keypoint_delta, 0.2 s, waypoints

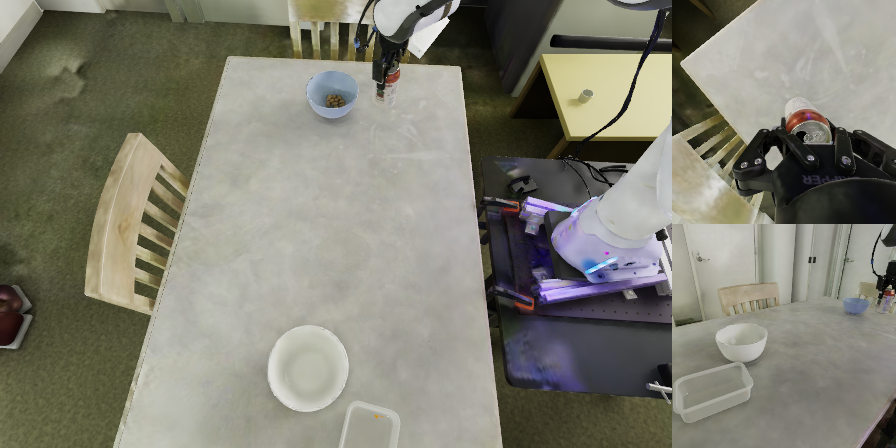R 134 724 805, 1 100 0, -55 0 -83, 65. Camera 852, 0 89 46, 100 0 0

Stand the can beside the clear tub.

R504495438496499498501499505
